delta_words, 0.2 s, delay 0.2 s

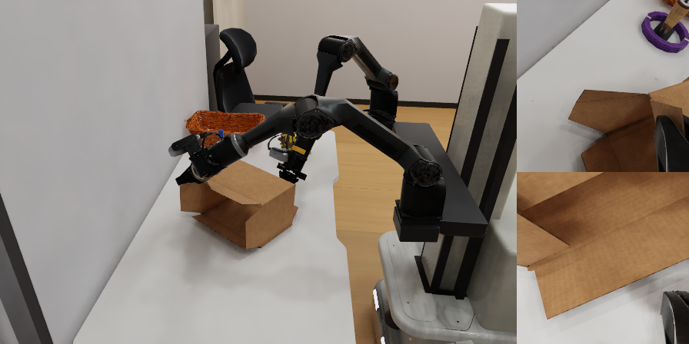R 74 721 1155, -43 80 -42, -46 21 86, 0. L -162 582 1027, -21 57 79, 87 -27 42, 3. Camera 758, 0 49 87, 100 0 0

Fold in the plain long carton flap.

R left 7 down 15 away 18 tipaway 11 ccw 9 tipleft 6 L right 0 close 3
